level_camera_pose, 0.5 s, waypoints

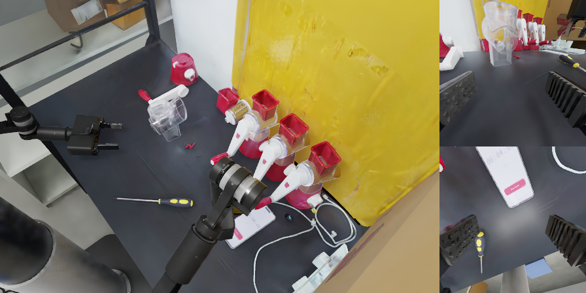R 10 830 288, 1 100 0, 11 -1 -99, 80. L -347 904 606, 99 11 2, 3 -5 -100, 80. Camera 947, 0 85 53, 100 -1 0
R502708322501600500511499401080 L413726402599511502503495400080

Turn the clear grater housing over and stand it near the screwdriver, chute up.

L434725401588517544545499411080
